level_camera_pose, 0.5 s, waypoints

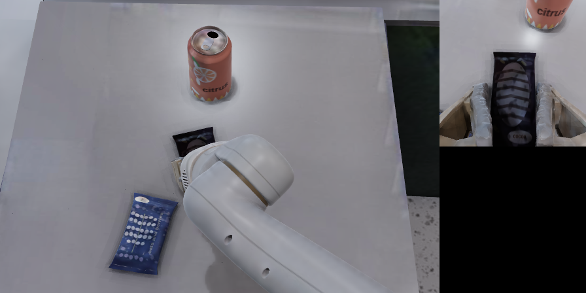R -27 911 530, -18 78 60, 96 0 29, 61. Camera 926, 0 85 52, 100 0 0
R493728382482578560596500529061

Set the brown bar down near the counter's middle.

R493728382482578560596500529082
